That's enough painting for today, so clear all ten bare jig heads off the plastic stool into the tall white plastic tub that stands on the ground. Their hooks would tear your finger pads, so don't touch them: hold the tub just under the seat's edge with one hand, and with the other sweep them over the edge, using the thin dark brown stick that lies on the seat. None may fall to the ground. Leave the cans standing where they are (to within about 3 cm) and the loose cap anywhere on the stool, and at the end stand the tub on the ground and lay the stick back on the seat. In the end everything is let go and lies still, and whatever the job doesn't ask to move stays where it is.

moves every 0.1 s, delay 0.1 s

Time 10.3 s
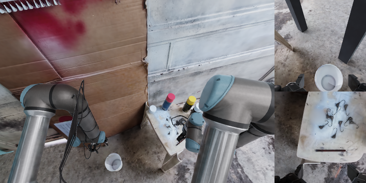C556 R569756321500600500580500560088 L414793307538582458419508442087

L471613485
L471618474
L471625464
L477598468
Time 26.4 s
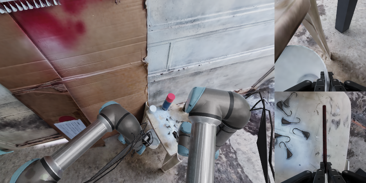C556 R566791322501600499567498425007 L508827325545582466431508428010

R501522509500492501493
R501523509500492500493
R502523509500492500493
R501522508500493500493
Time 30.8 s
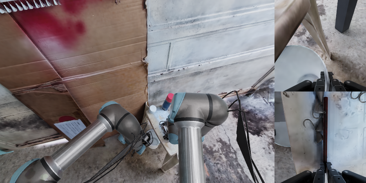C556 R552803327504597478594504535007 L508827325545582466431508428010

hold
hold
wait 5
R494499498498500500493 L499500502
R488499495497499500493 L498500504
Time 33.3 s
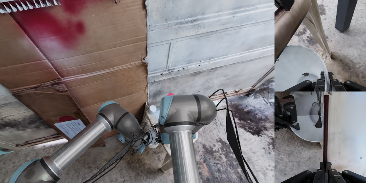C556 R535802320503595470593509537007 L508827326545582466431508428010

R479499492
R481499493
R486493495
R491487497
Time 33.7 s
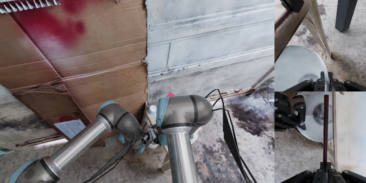C556 R530802318503595470593509537007 L508827326545582466431508428010

R495483498
R499480500503500497493
R502478501506500494493
R505477502508500491493
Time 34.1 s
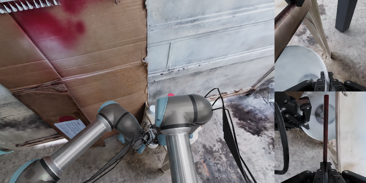C556 R529798318503596471593508537007 L508827326545582466431508428010

R505479502508500491493
R506479503509500490493
R506479503509501489493
R506479503509501489493
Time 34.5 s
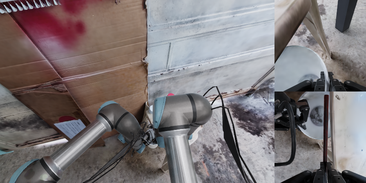C556 R530792318512597478593497537007 L508827326545582466431508428010

R506479503509501489493
R506480503508500490493
R505482503508500490493
R505483502507500491493
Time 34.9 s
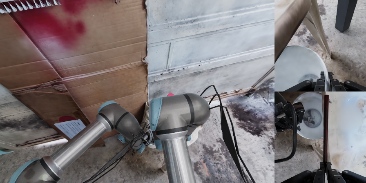C556 R531788319519597484592488536007 L508827326545582466431508428010

R504484502506500492493
R504486502506500493493
R503487502505500494493
R503489501504500495493
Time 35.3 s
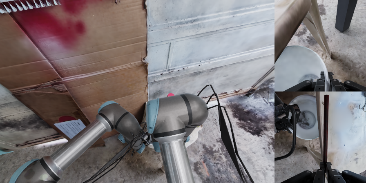C556 R533785320526596489591479536007 L508827326545582466431508428010

R503490501504500495493
R502491501504501495493
R502492501504501496493
R502492501503501496493
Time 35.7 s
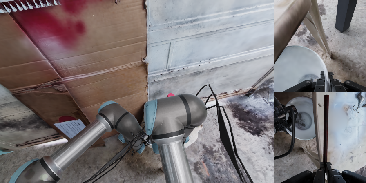C556 R533782320530595493590474535007 L508827326545582466431508428010

R502493501503500496493
R502493501503500497493
R502494501502500497493
R501494501502500497493
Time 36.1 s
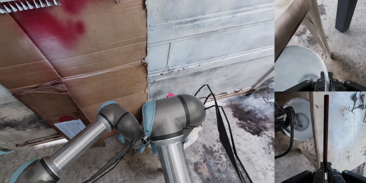C556 R534781320533594495589471534007 L508827326545582466431508428010

R501495501502500498493
R501495500502500498493
R501495500
R501495500502500498493
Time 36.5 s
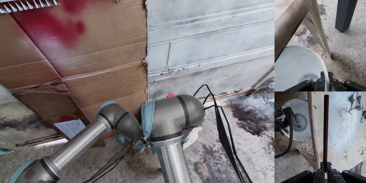C556 R534779320535594497589468534007 L508827326545582466431508428010

R501495501502500498493
R501495501502500497493
R501495501502501497493
R501496501502501497493
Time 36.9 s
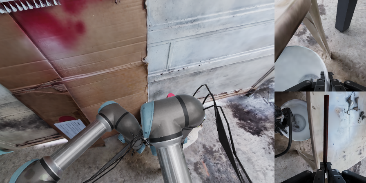C556 R534778320536593498588466533007 L507827326545582466431508428010

R501496500
R501497500
R501497500
R501498500
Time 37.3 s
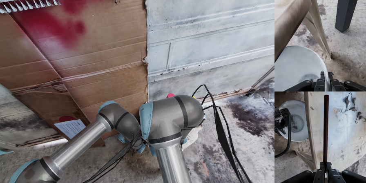C556 R534778321538592499588464532007 L507827326545582466431508428010

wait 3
R505504504499501501493
R518514518495504504493
R539529537490508508493
R564544555485513514493
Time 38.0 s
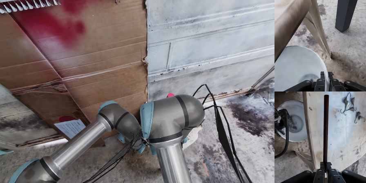C556 R536778322538593498588465531007 L507827326545582466431508428010

R592554569482518520493
R579544557485515517493
R597545558486517521493
R610542554488518523493
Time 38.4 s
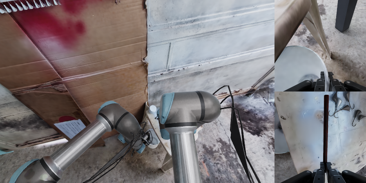C556 R553789337524595482595480524007 L507827326545582466431508428010

R590532541491515519493
R599529537493516521493
R594524528495515519493
R581519521496513517493
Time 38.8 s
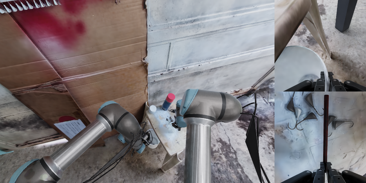C556 R576797348505596471599498512007 L507827326545582466431508428010

R559513514498509512493
R536508507499506508493
R519505503499503504493
R509503501
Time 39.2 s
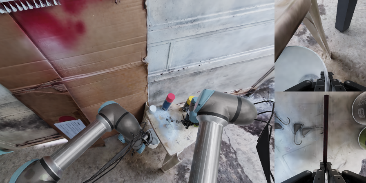C556 R592800352492595469600509503007 L507827326545582466431508428010

R504503500
R502502500
R501502499
hold
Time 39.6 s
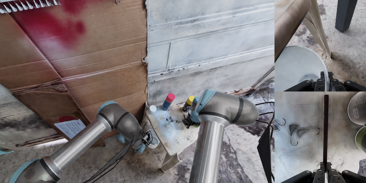C556 R593801353491595469599511502007 L507827326545582466431508428010

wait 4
R499506500 L499500503500499500491
R499512500 L497500507
R499517500 L496500511500498500491
R500521501 L495500514
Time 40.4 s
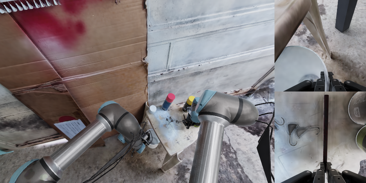C556 R593802352490594469599511502007 L507827327545582466431508428010

R500518501 L496500512
R500514501 L495500514500498500491
R500511501 L494500517500497500491
R500508501 L494499518500497500491
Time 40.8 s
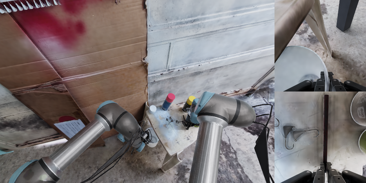C556 R593807352490594469599511502007 L506827330546582467433508426010

R500505501505500500514 L493499521500497500491
R500504501509501500510 L492500522500497500491
R499502500512501500510 L493500521500497500491
R500501500514502500510 L492500522500497500491
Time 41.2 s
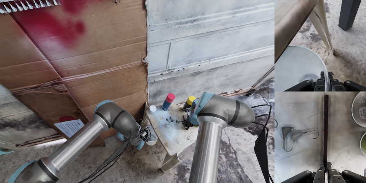C556 R593809352490596473599511502009 L504827335547582468435508425010

R501499502516502500508 L492500523500496500491
R501499502515502500500 L492500521500497500491
R501499502516502500500 L492500522500497500491
R501498501516502500500 L492500522500497500491
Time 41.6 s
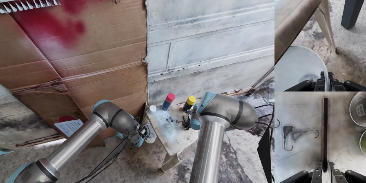C556 R593809352490598485599511502017 L502827340547582469437508423010

R501498501515502500500 L492500521500497500491
R501497501517502500500 L494500516
R501497501519502501500 L496500511
R500500501516501501500 L498500506
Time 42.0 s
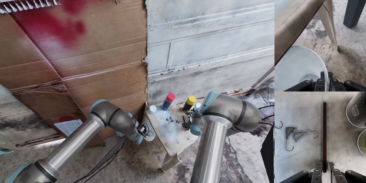C556 R593809353490599497599511502017 L501827344548582470438508422010

R500503500511501501500 L499500503
R500503500507500500500
R500502500503500500500
hold
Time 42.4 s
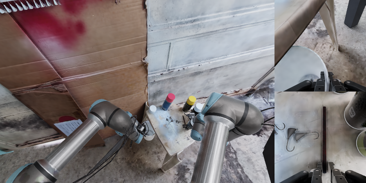C556 R593809353489599508599511502017 L500827345548582471439508421010

hold
hold
hold
R500500499500500500483
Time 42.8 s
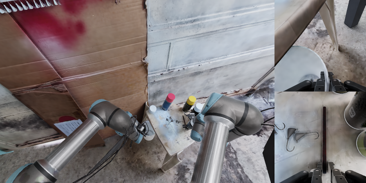C556 R593809353489599508599511502017 L500827345548582471439508421010

R500500499500500500483
R500500500500500500483
hold
R500500500500500500490
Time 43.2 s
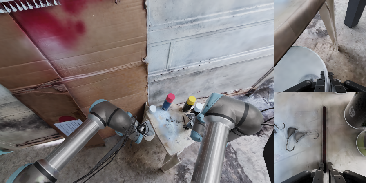C556 R593809353489599508599511502009 L500827345548582470439508421010

R500500500500500500493
R500500500500500500493
R500500500500500500493
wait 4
R500498500
R500496500
R494495500499500501493
R488494500497499502493
R483494501496499502493
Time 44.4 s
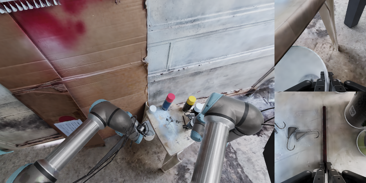C556 R593809352489599508599511502007 L500827345548582470439508421010

R482495501496499502493
R480495501495499503493
R479495502495498503493
R478495502494498503493
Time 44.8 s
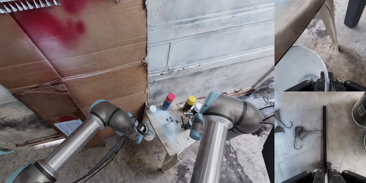C556 R588808352486599504599514503007 L500827345548582470439508421010

R480496502495498503493
R480496501495498501493
R479495501495498500493
R478495501495498498493
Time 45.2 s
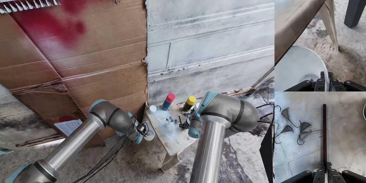C556 R584808352484599499599516504007 L500827345548582470439508421010

R480495501496498498493
R479496502496498497493
R479496502496498496493
R478496502496498495493
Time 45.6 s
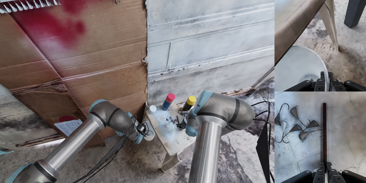C556 R578807351486599495599514505007 L500827345548582470439508421010

R480496502496499495493
R479496502496499495493
R479496502496499495493
R478496502497498494493
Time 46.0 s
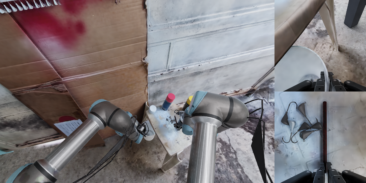C556 R573806351490599491599510505007 L500827345548582470439508421010

R480496502497498494493
R479496502497498495493
R479497503497498495493
R480497503498498496493
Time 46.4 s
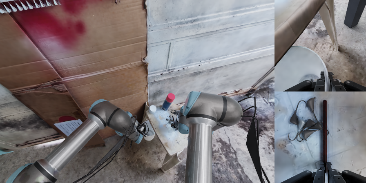C556 R569806351494599488600507507007 L500827345548582470439508421010

R480497503498498496493
R485497503499498497493
R486498503499496498493
R487498503499494499493
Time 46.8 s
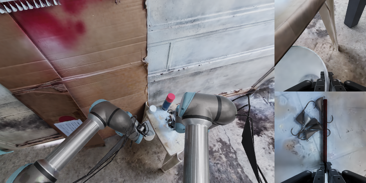C556 R564806351497599486600504508007 L500827345548582470439508421010

R487498502499492499493
R487498502500490500493
R488498502500490500493
R489498502500491500493
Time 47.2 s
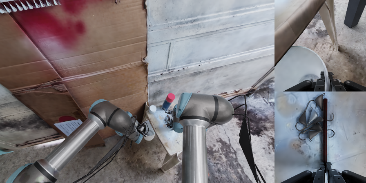C556 R561806352499599486599503514007 L500827345548582470439508421010

R490498502500492500493
R491498502500493500493
R492499502500494500493
R493499502500494500493
